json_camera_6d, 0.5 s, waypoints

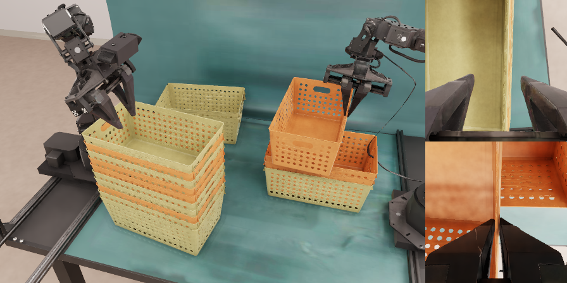R 335 -76 969, -14 89 44, 93 27 -25, 2. L -173 -49 775, 46 77 45, -42 63 -65, 38. Camera 807, -4 -80 -60
{"right": {"position": [0.335, -0.076, 0.969], "rotation": [0.341, -0.376, 0.862, 0.929, 0.273, -0.249], "gripper": 0.002}, "left": {"position": [-0.173, -0.049, 0.775], "rotation": [0.784, -0.108, -0.612, -0.420, 0.633, -0.651], "gripper": 0.038}}

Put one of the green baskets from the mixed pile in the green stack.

{"right": {"position": [0.334, -0.104, 0.947], "rotation": [0.342, -0.374, 0.862, 0.929, 0.271, -0.251], "gripper": 0.000}, "left": {"position": [-0.173, -0.049, 0.775], "rotation": [0.784, -0.108, -0.612, -0.420, 0.633, -0.651], "gripper": 0.038}}
